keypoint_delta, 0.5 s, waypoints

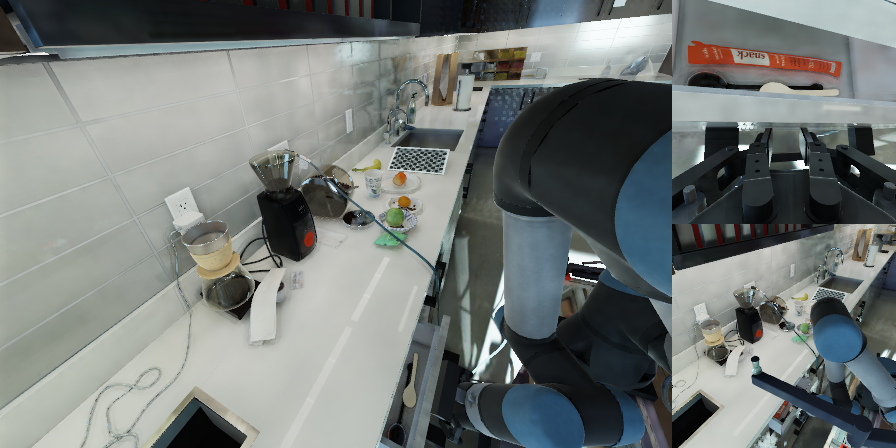R 180 670 287, -20 86 46, 44 -34 83, 28. Camera 591, -5 54 84, 100 8 0

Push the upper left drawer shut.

R472501515500497504496500497
